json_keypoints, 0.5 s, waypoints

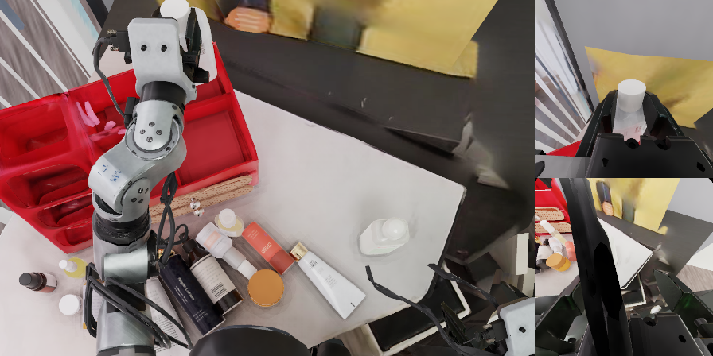R 176 -276 189, 75 33 -58, 37 -93 -5, 82. L 465 134 368, 99 1 -15, 1 -100 0, 32. Camera 119 1 952, 26 2 -97, 7 -100 0
{"right": {"points": [86.3, -315.8, 258.0, 156.8, -228.7, 191.4, 194.9, -323.0, 186.2]}, "left": {"points": [346.1, 133.2, 385.9, 465.0, 107.9, 368.6, 464.6, 160.3, 368.3]}}

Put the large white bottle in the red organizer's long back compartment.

{"right": {"points": [86.3, -315.8, 258.1, 156.8, -228.8, 191.4, 194.9, -323.0, 186.3]}, "left": {"points": [350.6, 135.0, 345.5, 469.5, 126.8, 328.1, 469.1, 146.8, 328.0]}}
